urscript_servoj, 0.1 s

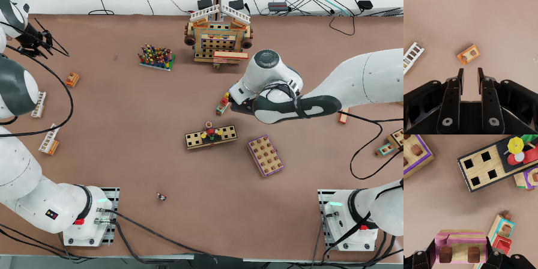R joints 26 19 20 -125 -13 146 -114, 405 -103 103, 4 5 -100, 19 98 6, 64. L joints -28 19 50 -114 -21 129 -8, 583 708 210, 8 1 -100, 64 -77 5, 23. Camera -49 58 1044, 33 1 -95, 1 -100 -1
servoj([0.4545, 0.3270, 0.3450, -2.1756, -0.2211, 2.5458, -1.9957]) # right
rq_move(71) # right
servoj([-0.4934, 0.3338, 0.8731, -1.9960, -0.3621, 2.2544, -0.1435]) # left
rq_move(190) # left

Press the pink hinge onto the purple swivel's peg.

servoj([0.5236, 0.3678, 0.3993, -2.1233, -0.2888, 2.5644, -2.0845]) # right
rq_move(187) # right
